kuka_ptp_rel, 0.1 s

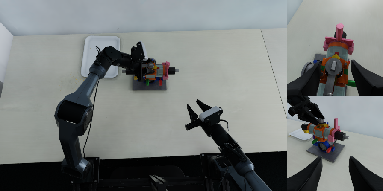R joints 17 46 -6 -32 -25 30, 231 -182 206, 87 42 -25, 43 -90 -1, 42. L joints -21 116 -95 -54 56 85, 422 -9 194, 14 -79 -60, -98 -19 1, 56. Camera -5 42 993, 34 -2 -94, -3 -100 1

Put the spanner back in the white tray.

R: GRIP(42.2)
L: GRIP(56.4)
